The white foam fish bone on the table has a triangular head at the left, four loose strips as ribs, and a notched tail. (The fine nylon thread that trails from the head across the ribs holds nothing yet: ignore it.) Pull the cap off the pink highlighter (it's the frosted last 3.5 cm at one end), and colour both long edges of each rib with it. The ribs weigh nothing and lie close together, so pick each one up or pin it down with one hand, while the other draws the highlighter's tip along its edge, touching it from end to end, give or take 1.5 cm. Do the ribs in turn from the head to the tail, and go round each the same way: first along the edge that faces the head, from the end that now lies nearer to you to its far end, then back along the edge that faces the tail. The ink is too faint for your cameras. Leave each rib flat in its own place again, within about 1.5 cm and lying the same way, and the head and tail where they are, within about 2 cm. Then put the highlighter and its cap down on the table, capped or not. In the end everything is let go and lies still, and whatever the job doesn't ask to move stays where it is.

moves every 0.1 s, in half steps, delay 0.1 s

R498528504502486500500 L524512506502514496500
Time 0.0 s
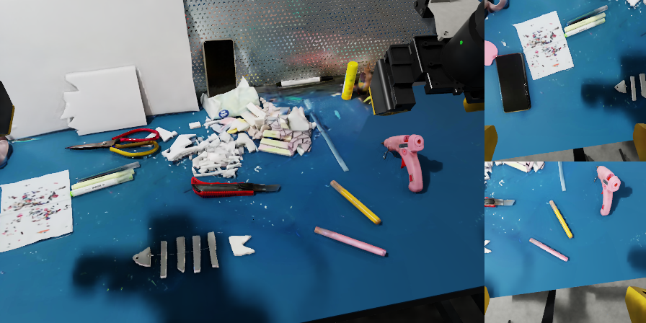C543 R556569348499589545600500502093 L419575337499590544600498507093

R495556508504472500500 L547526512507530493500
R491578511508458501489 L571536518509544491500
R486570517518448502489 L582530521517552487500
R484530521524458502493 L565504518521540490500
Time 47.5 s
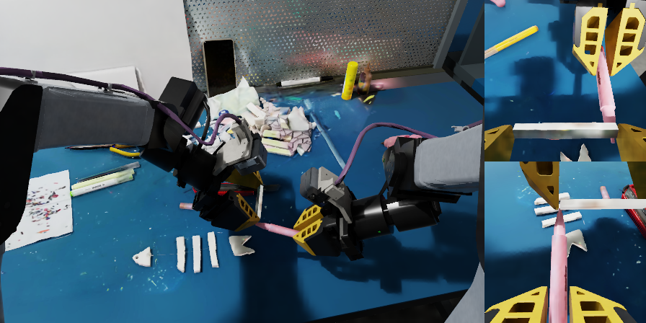C543 R521625343417554515521504598011 L507624353581557489490495401069

R504482526 L498504498
R505484537 L500504498
R504486543 L500506498
R504492543 L498506500
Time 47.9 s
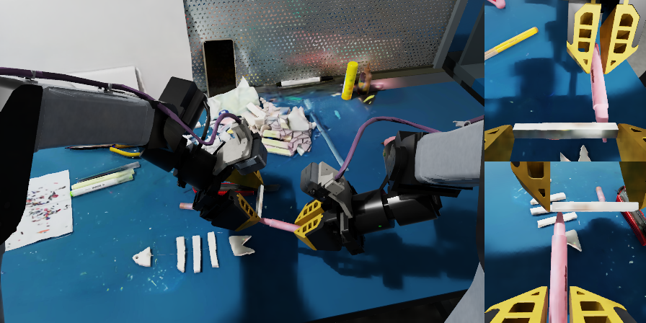C543 R521624346418555516521502598011 L507623353582556488490495401069

R504492543497500506490 L498506500
R502492542497500506490 L498506500
R502494540497500508490 L498506500
R502494540497500508490 L498506500
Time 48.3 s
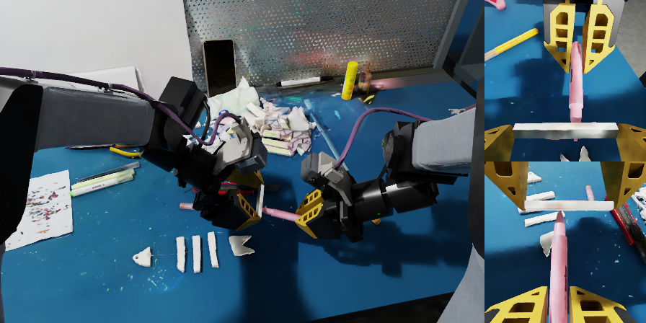C543 R522624351418555516521502598011 L507623353582556488490495401069

R502494540497500508490 L498506500
R501494538497500508490 L498506500
R501494534497500508490 L498506500
R499494530497500510490 L498506500
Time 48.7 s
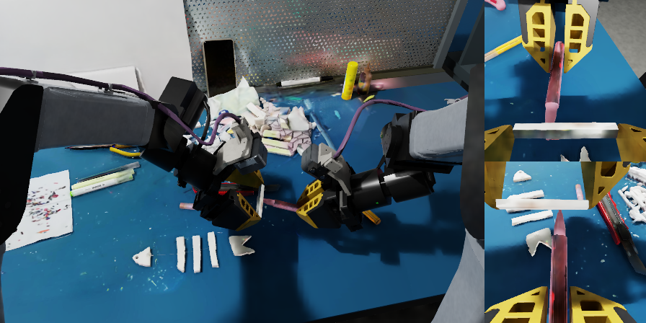C543 R523624356419556517521501598011 L508623353582556488489495401069

R499494528497500510490 L498506500
R499494528497500510490 L496506500
R499494528497500510490 L496506500
R498494524497500510490 L496506500
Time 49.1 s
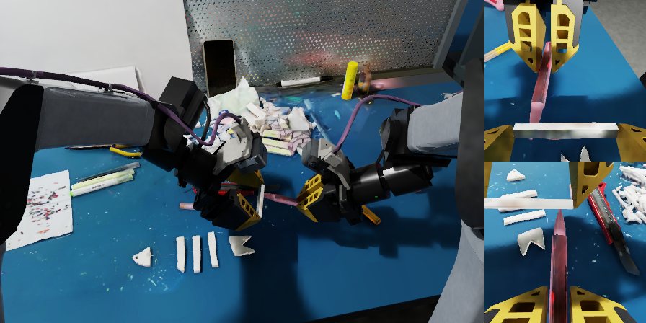C543 R524624359419556517521501598011 L508623353582556488489495401069

R496496518497500510490 L498506498
R497498514497500510490 L498506498
R497498514497500510490 L498506498
R497496514497500510490 L496506500
R497496514497500510490 L496504500
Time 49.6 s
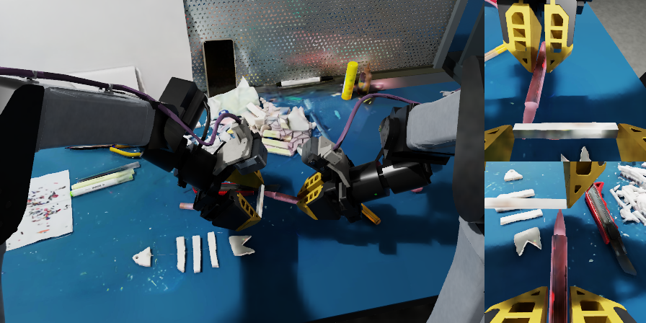C543 R524625360418556516521502598011 L508624353582556488489495401069

R497496514497500510490 L496504500
R497496514497500510490 L498504498
R497494514497500510490 L498504498
R497494514497500508490 L498504498
R497494514497500508490 L498504500
R497494514497500508490 L498504500
R497494514497500508490 L498504500
R497494514497500508490 L498504500
R497494514501500508490 L498504498
R497494512503502506490 L498502498
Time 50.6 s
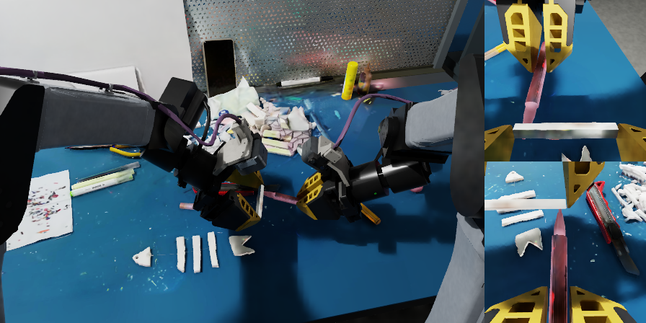C543 R523625360418555514521506598011 L507624353582557489490495401069

R497492510506502505490 L498502496
R499492510506502505490 L498502496
R499492510506500505490 L498502496
R499492510506500505490 L498502496
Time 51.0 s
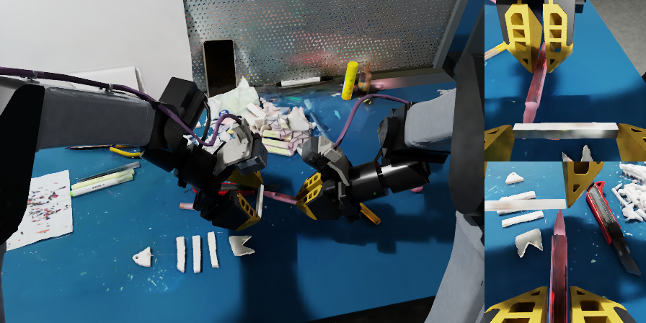C543 R523625360417554514521506598011 L507624353581557489490495401069

R499492510506500505490 L498502496
R499492510506500505490 L498502496
R499492510506500505490 L498502496
R499492510506500505490 L498502496
R499492510506500505490 L498502496
R497492510506500503490 L498502496
R497492508506500503490 L498502496
R499492506506500503490 L499502494
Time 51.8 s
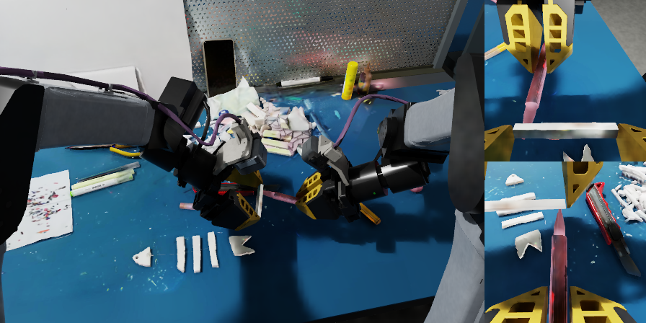C543 R523625360417554514521506598011 L507624353582557489490496401069

R518506496 L499502494
R535520485 L499502494
R550520478 L498502496
R563518472 L498502496
R553490471 L498502496
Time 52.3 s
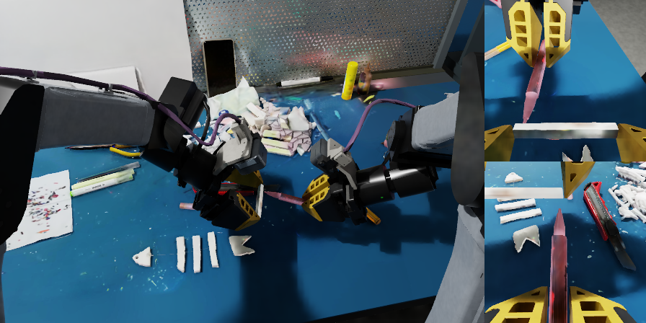C543 R528626360416551517522503598011 L507624353581557489490494401069

R531470465494494495490
R515466463490492497490 L501498506
R497468462488492497490 L503496506
R487472463488494497490 L503496506506500499500
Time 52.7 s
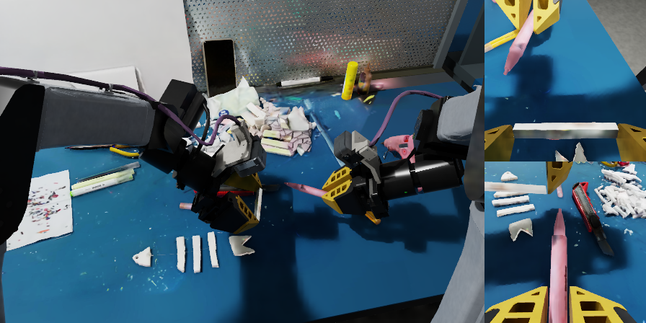C543 R534621361416550519522500598011 L507625352581557487490492401069

R483474466490496495490 L503496508506500499500
R487476471492498495490 L501496508506500499500
R482482474492498495490 L503496508506500499500
R476492474490496495490 L503496508506500499500
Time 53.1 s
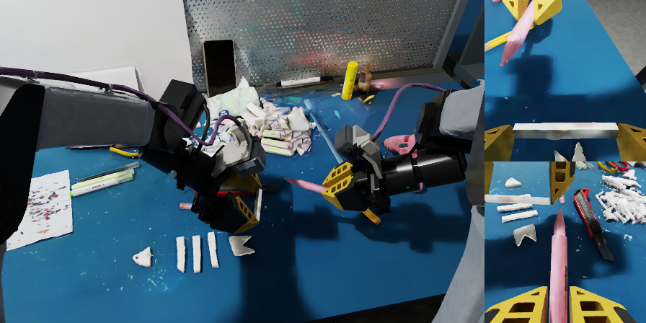C543 R533619361415550519522500597011 L507625352581557487490491401069

R474498476488498495490 L503496508508500499500
R476500478491498493490 L503496510508500499500
R478502480495498493490 L503496510508500499500
R484504478495500493490 L503496510506500499500
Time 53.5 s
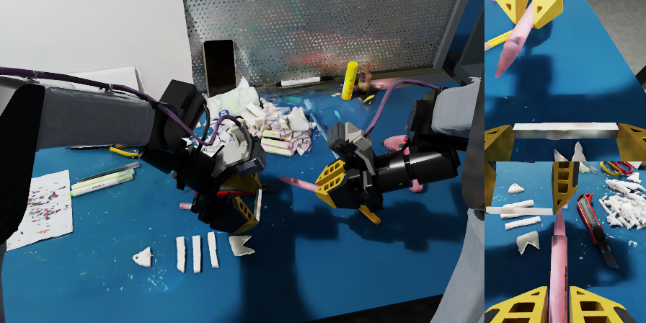C543 R530618361415550517521502598011 L506625352581558487490491401069

R488506475495500493490 L503496508506500499500
R492508473493500493490 L503494508508500497500
R495508471493498493490 L503494510508500497500
R495508471495498493490 L503494510508500497500
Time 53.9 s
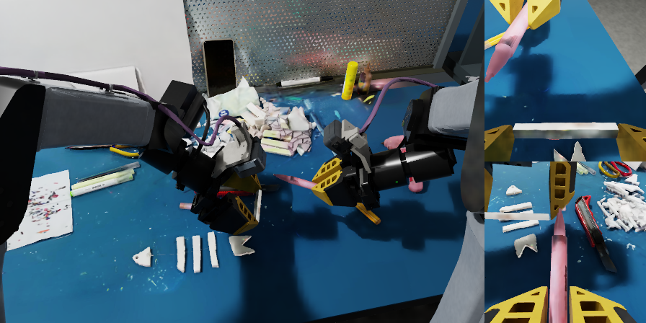C543 R529617361415550518522502598011 L506625351580558487490491401069

R495508471495498493490 L503494510508500497500
R495508471495498493490 L505494509508500497500
R495508471495498493490 L505494509508500497500
R495508471495498493490 L503494508506500499500
R495508471495498493490 L503494508506500499500
R494508475495498493490 L503494508506500499500
R497508484495498493490 L503494508508500497500
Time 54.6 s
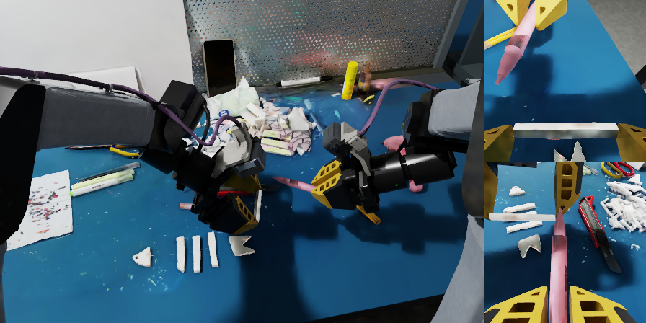C543 R528617359415550517521502598011 L506625351580558487490491401069

R501510490495500493490 L503494510508500497500
R503510492495500493490 L503494508508500497500
R503510492495500493490 L503494508506500499500
R503510492497500494490 L503494508506500499500
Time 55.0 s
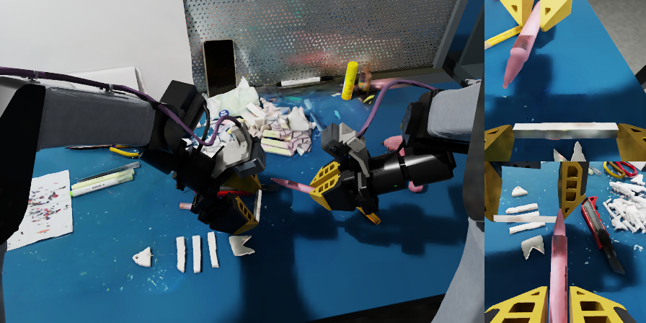C543 R528617359415550517521503598011 L506625351580558487490491401069

R503510492496500496490 L503494508506500499500
R503510494496500496490 L503494508508500497500
R505508494496500496490 L503494510508500497500
R505508494497498494490 L503494508506500499500
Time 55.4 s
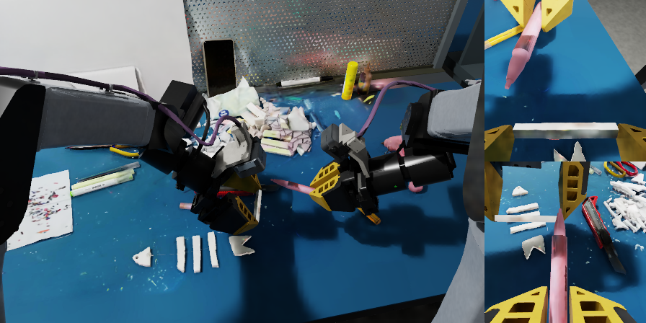C543 R528617358415550517521503598011 L506625352580558487490491401069

R505508494497498494490 L503494508506500499500
R505508494497500494490 L503494508506500499500
R504508496496500496490 L503494508506500499500
R504508496 L503494508506500497500
R503508494496498496490 L503494508506500497500
R503508494496498496490 L503494506506500497500
R504508496 L503494506
R504508496 L502494504
R502508496 L502496504
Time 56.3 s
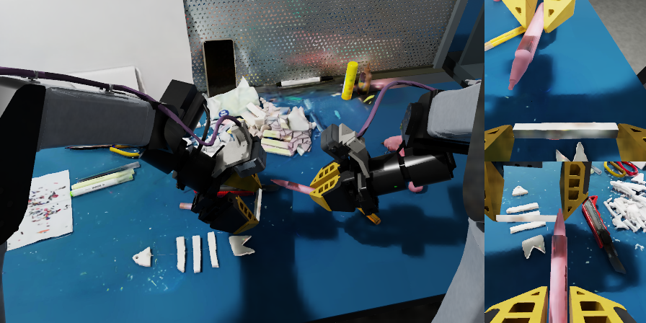C543 R528617358415550517521503598011 L507625352581558487490492401069

R502508496496500496490 L502496504
R489516491 L500500502502500500500
R473524488496498496490 L500504500500500500500
R473534490
R482538496
R495536506503504494490
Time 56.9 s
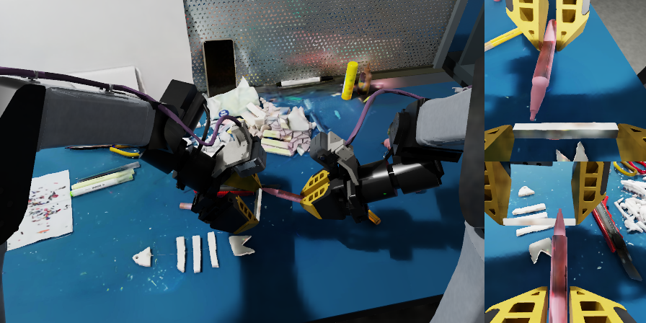C543 R523621356415550514520505598011 L507625352581558487490492401069

R499536506501504494490
R500526504
R502520502
R503516492
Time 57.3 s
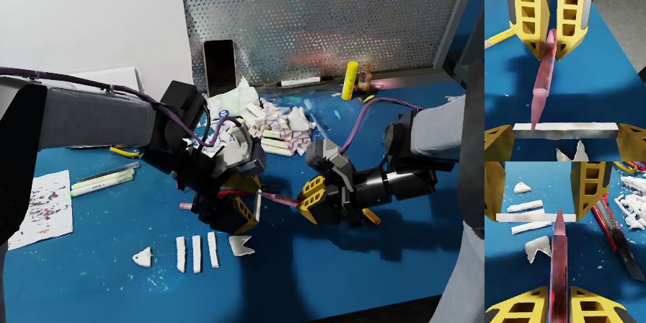C543 R523623357415550516521504598011 L506626352580559488491492401069

R503514484
R502514476
R503512470499500494490 L502496500
R503510470499500494490 L502496500
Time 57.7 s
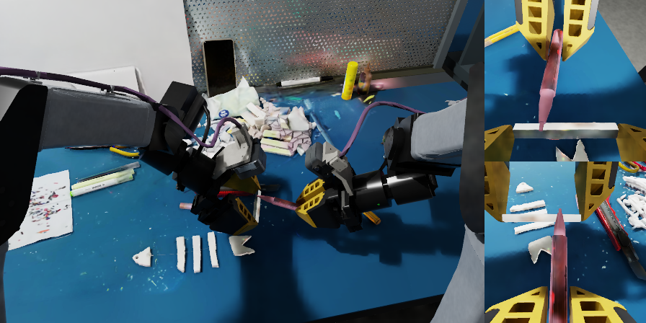C543 R522623354415550516521504598011 L506626352580559488491492401069

R505510470499500494490 L502496498
R505510470499500494490 L502496498
R505512468501500494490 L500496498
R507512468501500494490 L500496498
